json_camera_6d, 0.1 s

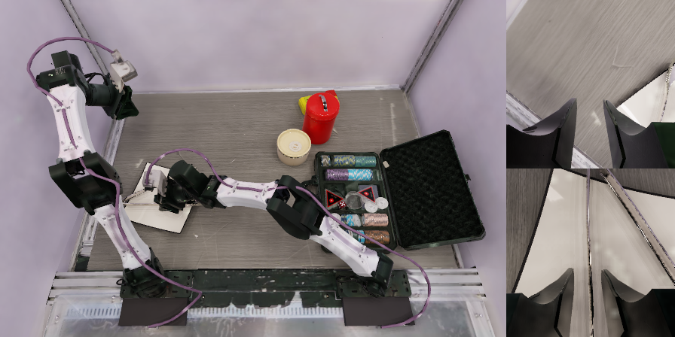R -286 109 1005, -87 22 44, 2 -88 48, 26. L -352 -181 937, 59 -12 80, 61 72 -34, 25. Camera 971, -3 -50 -87
{"right": {"position": [-0.286, 0.109, 1.005], "rotation": [-0.494, -0.423, -0.759, 0.021, -0.879, 0.476], "gripper": 0.026}, "left": {"position": [-0.352, -0.181, 0.937], "rotation": [0.535, -0.683, -0.497, 0.608, 0.720, -0.336], "gripper": 0.025}}

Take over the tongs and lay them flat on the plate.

{"right": {"position": [-0.256, 0.085, 0.940], "rotation": [-0.444, -0.417, -0.793, 0.022, -0.890, 0.456], "gripper": 0.026}, "left": {"position": [-0.352, -0.181, 0.937], "rotation": [0.534, -0.682, -0.499, 0.606, 0.721, -0.337], "gripper": 0.026}}
